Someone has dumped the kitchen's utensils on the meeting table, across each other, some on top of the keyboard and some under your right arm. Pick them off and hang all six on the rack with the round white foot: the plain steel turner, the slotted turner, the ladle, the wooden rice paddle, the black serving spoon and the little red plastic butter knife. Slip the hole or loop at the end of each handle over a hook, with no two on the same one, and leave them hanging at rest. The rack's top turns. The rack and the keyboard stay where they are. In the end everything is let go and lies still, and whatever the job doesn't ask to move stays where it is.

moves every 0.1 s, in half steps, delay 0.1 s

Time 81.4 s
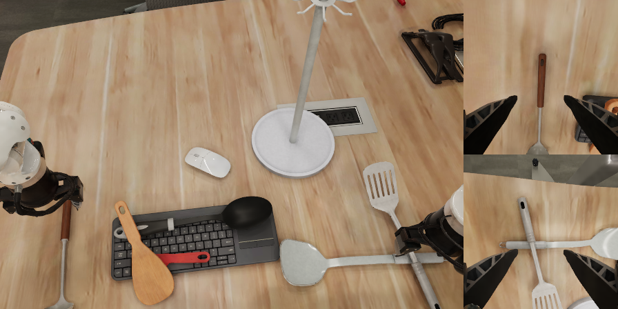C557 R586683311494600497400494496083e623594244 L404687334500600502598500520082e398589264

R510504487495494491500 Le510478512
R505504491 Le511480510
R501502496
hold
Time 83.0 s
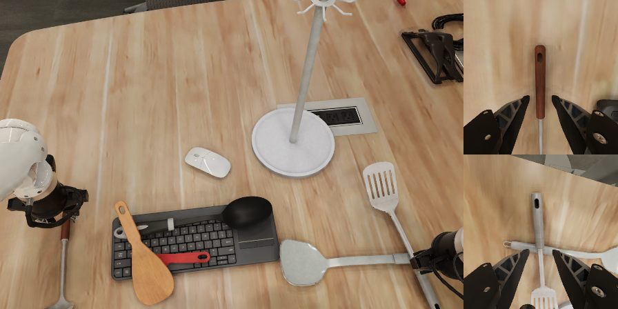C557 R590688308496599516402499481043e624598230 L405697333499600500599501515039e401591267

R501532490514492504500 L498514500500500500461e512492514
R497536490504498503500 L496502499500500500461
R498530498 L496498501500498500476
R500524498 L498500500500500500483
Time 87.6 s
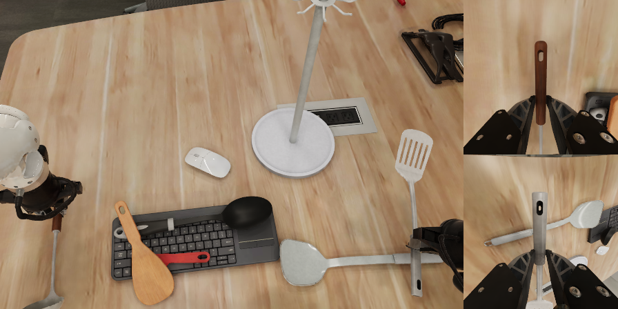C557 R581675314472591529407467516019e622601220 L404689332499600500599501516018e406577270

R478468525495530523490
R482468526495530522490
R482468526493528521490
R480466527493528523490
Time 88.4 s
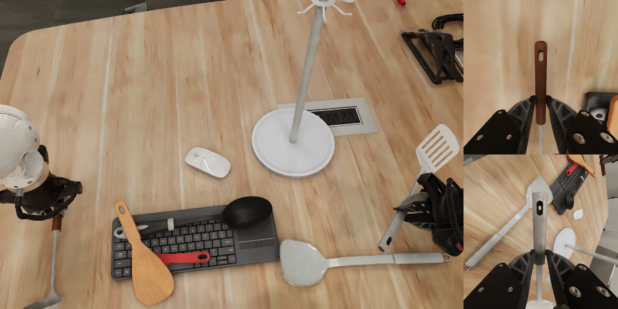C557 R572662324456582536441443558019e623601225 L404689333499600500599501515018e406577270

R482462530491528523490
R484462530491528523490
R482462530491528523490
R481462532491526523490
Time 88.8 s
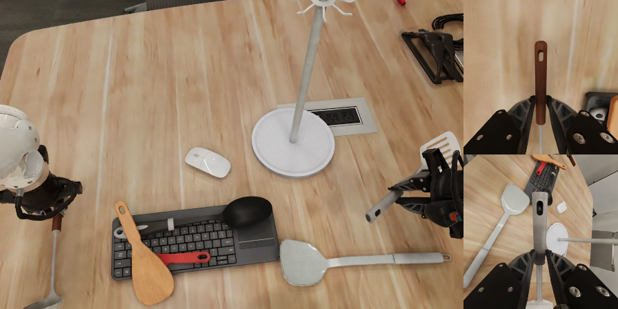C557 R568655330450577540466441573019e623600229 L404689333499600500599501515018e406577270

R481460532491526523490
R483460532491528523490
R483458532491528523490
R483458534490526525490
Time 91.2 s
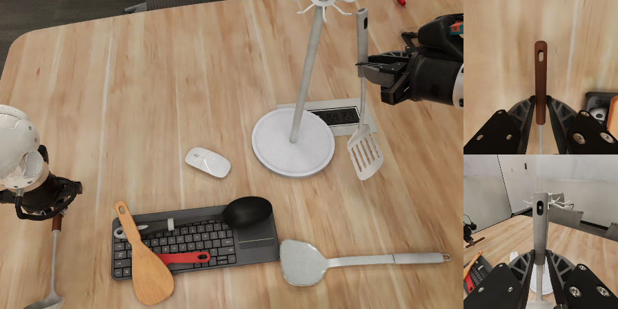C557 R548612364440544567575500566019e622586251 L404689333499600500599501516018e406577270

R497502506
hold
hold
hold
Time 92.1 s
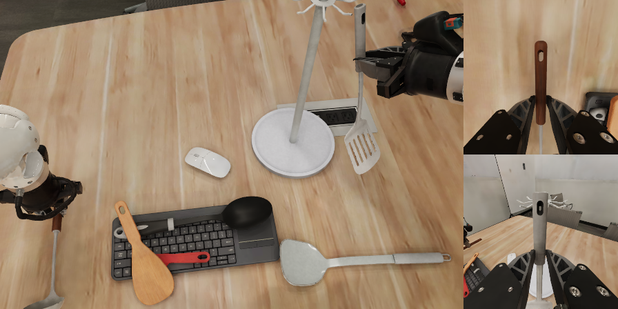C557 R548613369441544568576500565019e621584255 L404689333499600500599501516018e406577270

R496508514
R492506511
R492506511
R497504506
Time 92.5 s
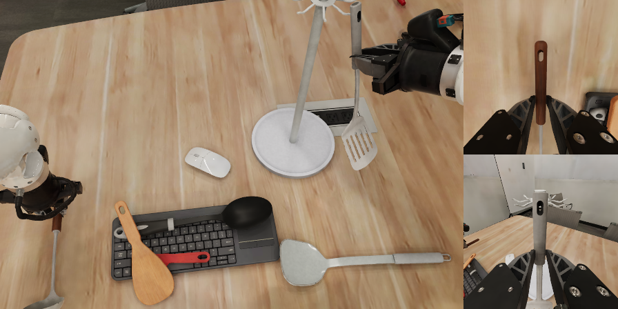C557 R547614371441544568576500565019e620583257 L404689333499600500599501516018e406577270

R497504506
R495504507
R493504509
R495504509
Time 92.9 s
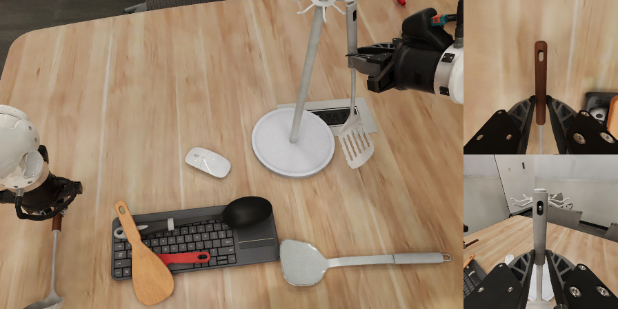C557 R546615373441544568576500565019e619582259 L404689333499600500599501516018e406577270

R499504506
R502502502
hold
hold
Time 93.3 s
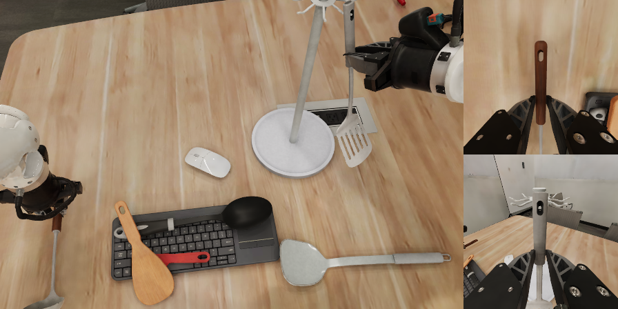C557 R545615374441544568576500565019e618581260 L404689333499600500599501516018e406577270

hold
R495504505504500503490
R488506512505500505490
R488512512507500507490
R488510514509500507490
R490512513511500510490
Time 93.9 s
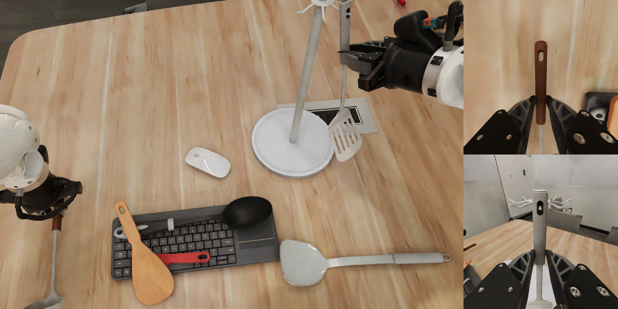C557 R543616376440538570576500565019e618582261 L404689333499600500599501516018e406577270

R490508511512500512490
R497510508507500507490
R495508507507500507490
R493504509513500510490
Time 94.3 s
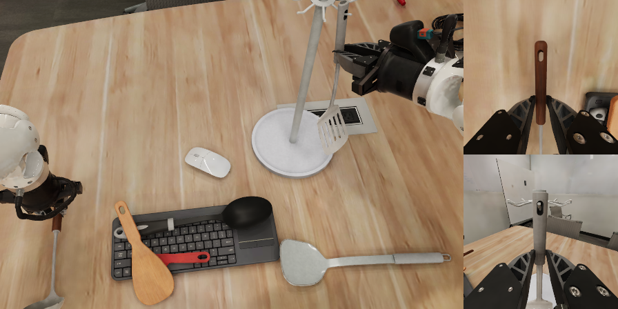C557 R541617378437528573576500565019e617583263 L404689333499600500599501516018e406577270

R495508503507500507490
R495510505509500507490
R493502509514500512490
R495510503507500505490
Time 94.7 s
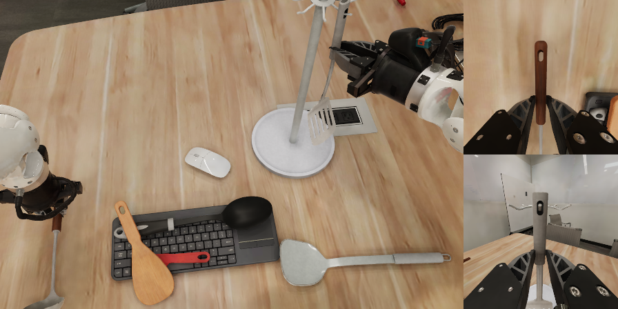C557 R540617380435516575576500566019e616583264 L404689333499600500599501516018e406577270

R500508502
hold
hold
hold
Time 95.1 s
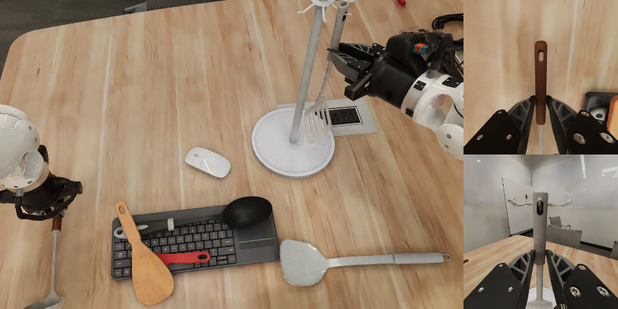C557 R539618380435514575576499565019e616584266 L404689333499600500599501516018e405577270

hold
R500500500500500500514 L525486512507506497490
R500500500500500500510 L549470523513512492490
R500500500500500500507 L563462527516514488490
L540476516511510492490
L540476516511510493490
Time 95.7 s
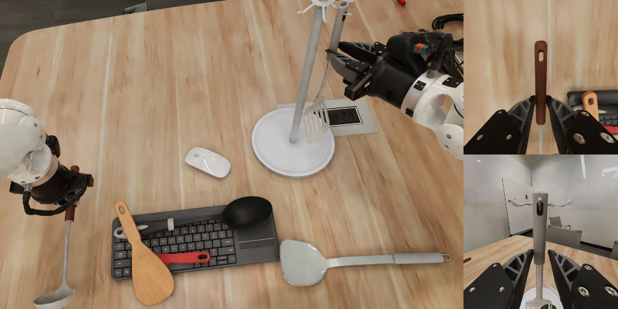C557 R539618380435514575576499565028e616584266 L413683337504600509600495508018e404574268

L550468521515512492490e499478492
L563460529518514488490
L536476515509510493490
R507500491 L538474516511510493490
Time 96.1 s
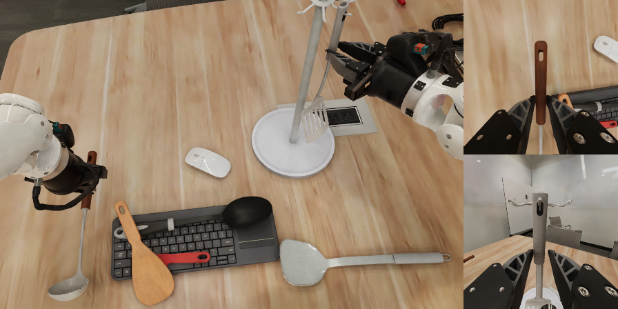C557 R539618380435514575576499565028e616584265 L423677341511598518599489499018e404570266

R515500482 L550466521515514492490
R519500477 L561458525518516490490
R512500484 L538472516511510495490
R510502483496502501540 L538472516511510493490
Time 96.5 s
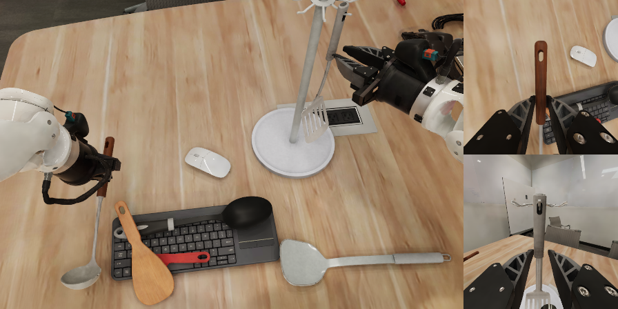C557 R542618377435514575576499565028e618585261 L432671345518595526598484488018e403568265

R511504477493504503540 L549464523515514492490
R514504476495504505540 L557456526517514492490
R508502483497502504521 L538472516513510496490
R504508486491506505509 L540472514513510494490
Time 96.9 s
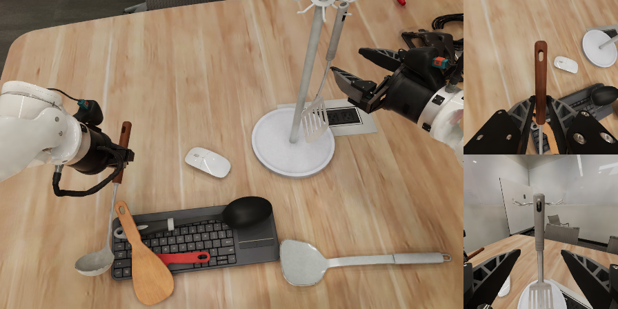C557 R545619374437515576577503564074e620587257 L441665349524591533596482479018e403566264

R502512486485510508500 L550462519515512492490
R499512482484510510500 L557454524517516492490
R498504488491506507500 L538470516511510495490e494506497
R498506488491506509500 L538470514513510494490e492508497
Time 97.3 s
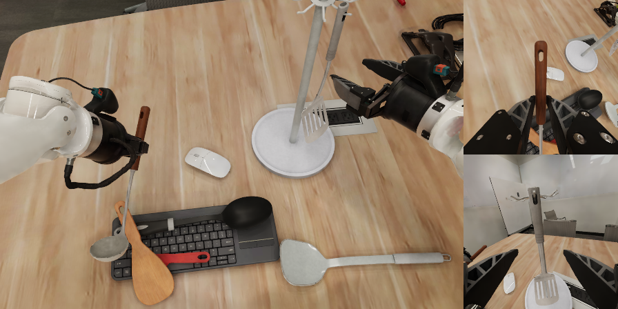C557 R546622371441519578581512558082e621588254 L451657353532586540593480468018e403565263

R500510486486512510500 L548466515515512492490
R498514484482512512500 L558458518517514492490
R494508487489506508500 L538468516513510496490
R498506488489508507500 L538468514513510496490
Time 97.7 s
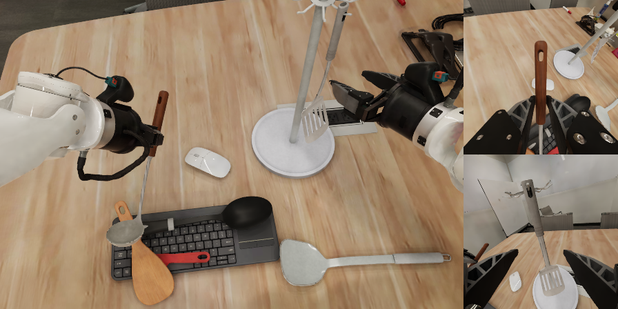C557 R546624368445523580583523550082e622589252 L460650356540580546589480458018e403566263

R500512486484510510500 L550460517517512494490
R496512483484510512500 L560454517519514493490e499508504
R498508488491508509500 L539470512513510494490e496512501
R498508486491508509500 L537472509511508493490
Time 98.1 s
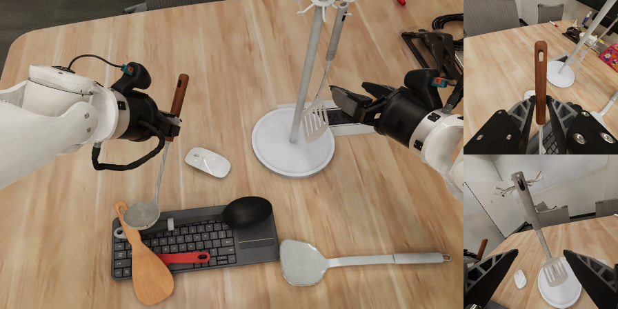C557 R546627365450528582585534541082e622590250 L470642360547572551584482449018e404566264

R502516484484510510500 L548462515515510494490
R499520482482510512500 L561454515519514493490
R498510488489508508500 L539470510513510494490
R498510486489508507500 L537474507513508494490
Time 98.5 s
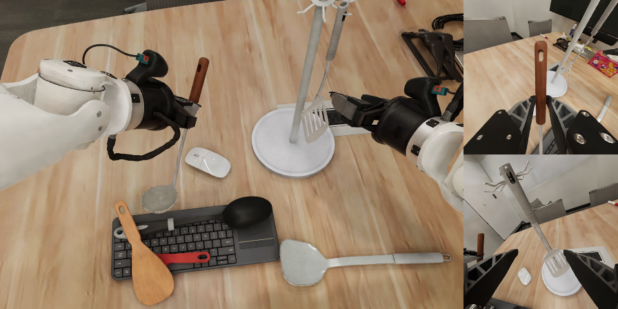C557 R546630363453533582585543531082e622590249 L479635362554564554579484441018e405566265

R503514482486510510500 L551462511517510494490
R501516480484512512500 L561456511519512493490
R500512486489508508500 L539470508513508494490e501514508
R498512486489506508500 L538474505511506495490e501518508
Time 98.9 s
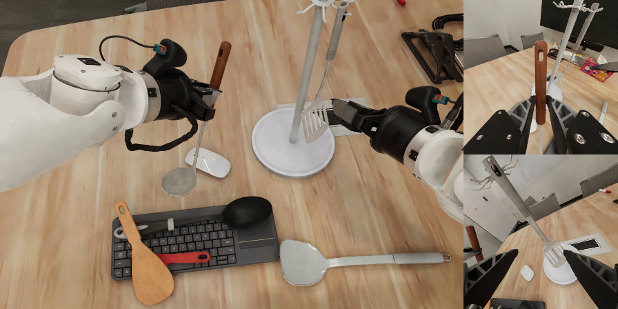C557 R546633359457538582584551520082e623591247 L489627364561555557574488434018e407566267

R503518482484512510500 L549464511517508494490
R501518480484512512500 L561454511521512491490
R498512484489506508500 L537472507513506494490
R502516484489510508500 L537474507511504495490
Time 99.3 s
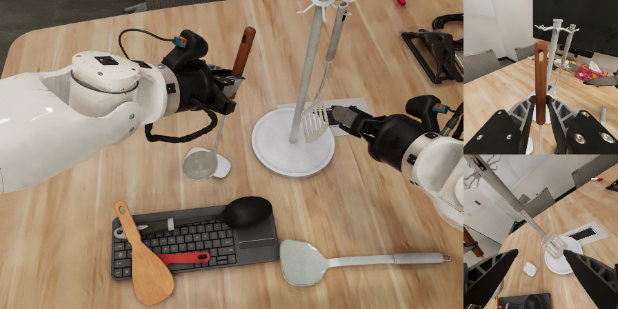C557 R547636356460543581581558509082e623591246 L499620366566546559569493428018e408568270

R503522478482514512500 L551464511517508492490
R502524474482512512500 L557460512519508493490
R504526472480514513500 L550480521513504496490
R505534466473518516500 L553490528509504495490e532526533
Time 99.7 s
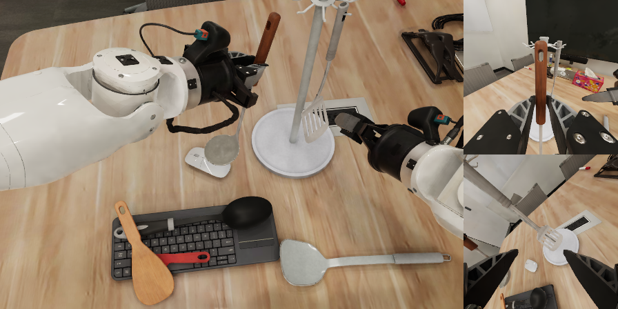C557 R548640352464550579576565494082e623592245 L509614368571536560565498424018e412569273

R505536462471520516500 L529496520505502497490e517524521
R506536460474520514500 L505498509
R508536461474520514500 L497498504
R508540461472520514500
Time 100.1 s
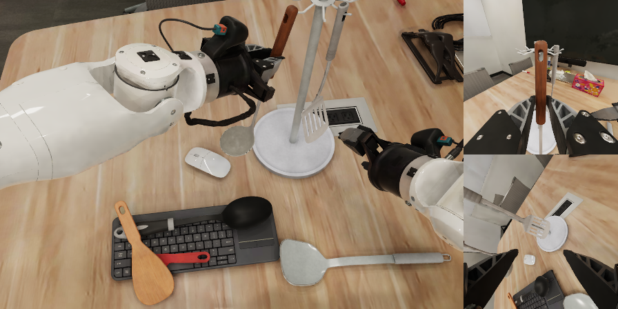C557 R549647345469561573565569470082e623593243 L515614371573533560564499423018e416571276

R510540461472520514500
R510540459472520514500
R512540459470522512500
R512542459470522510500
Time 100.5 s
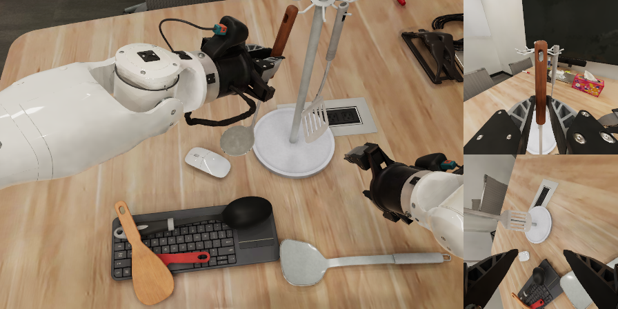C557 R552656337473573563552566446082e624594241 L515613371573533560564499423018e416571276

R514542460471522508500
R514542458471522506500
R518542460471520504500
R520544460469520502500
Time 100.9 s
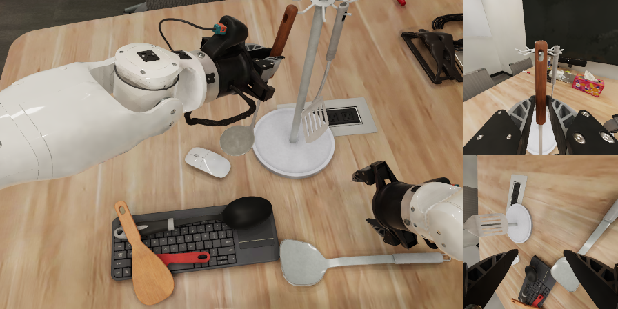C557 R555664328478584550537555425082e623594242 L515613371572533560564499423018e416571276

R523544463470522500500
R523542463470522498500
R530542462473520492500
R514524484483512494500
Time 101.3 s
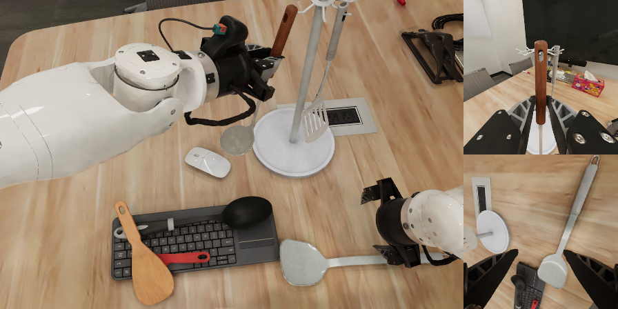C557 R560673320486593534524536410082e623593244 L515613371572533560564499423018e416571276

R512524486480514495500
R523530483473520488500
R529536480468524481500e477620519
R504528488475516488500e476598529
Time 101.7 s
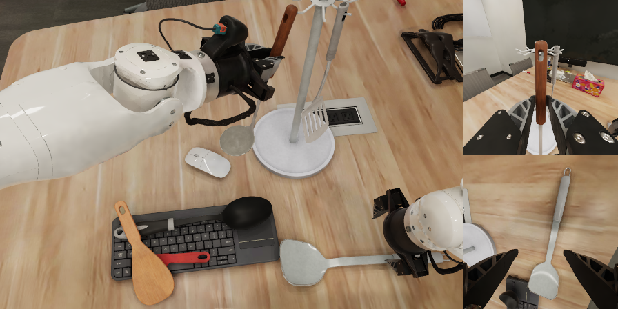C557 R567679316495597524517524404082e622598245 L515613371572533560564499423018e416571276

R495524495478512487500e473574545
R504518501484510484500
R514514502490508486500
R506510499493504493500
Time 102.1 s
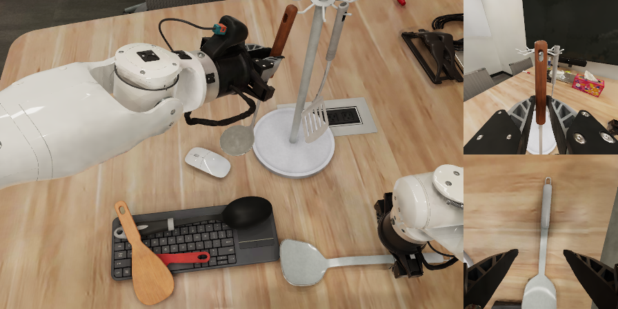C557 R569684313508599509509508401082e618611251 L515613371572533560564499423018e416571276

R508508501495504493500e495492522
R510508501495504491500e496486526
R514506502495504489500
R510506501495504489500
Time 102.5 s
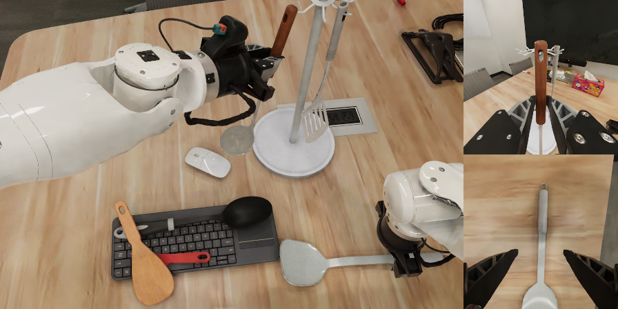C557 R572686313515599504506503400082e617611255 L515613371572533560564499423018e416571276

R508506501495504491500
R510506501493502491500
R508504501497502493500
hold
